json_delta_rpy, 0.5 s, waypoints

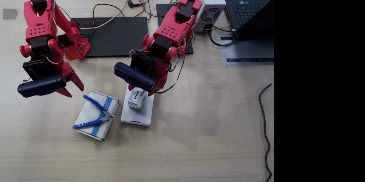R 195 -139 104, 28 6 -96, 57 -81 12, 30. L 206 56 119, 23 -12 -97, 29 95 -5, 48. Camera 347 28 511, -34 2 -94, 3 100 1

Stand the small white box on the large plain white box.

{"right": {"position": {"x": 0.2, "y": 0.1, "z": 0.0}, "rotation": {"roll": 0.0, "pitch": -0.1, "yaw": 0.0}}, "left": {"position": {"x": -7.5, "y": 5.2, "z": 22.7}, "rotation": {"roll": -1.5, "pitch": -2.4, "yaw": 0.0}, "grip": 0.42}}
